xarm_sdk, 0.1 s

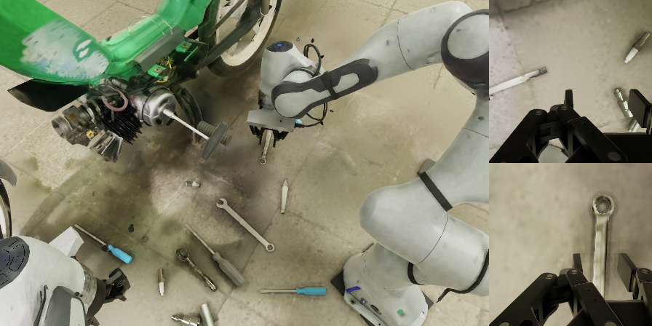R 503 -362 33, -12 13 -99, 76 65 -1, 41. L 298 244 196, 0 0 -100, 14 -99 0, 59. Camera 50 86 904, 42 -33 -85, -61 -79 0
right.set_servo_cartesian([502.6, -362.2, 33.5, -179.7, -9.8, 130.5])
right.set_gripper_position(395)
left.set_servo_cartesian([297.7, 244.0, 195.9, -180.0, 0.0, 8.1])
left.set_gripper_position(569)

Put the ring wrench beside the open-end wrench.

right.set_servo_cartesian([507.2, -361.8, 22.0, -179.9, -7.8, 129.4])
right.set_gripper_position(390)
left.set_servo_cartesian([297.7, 244.2, 196.0, -179.9, 0.0, 8.1])
left.set_gripper_position(567)
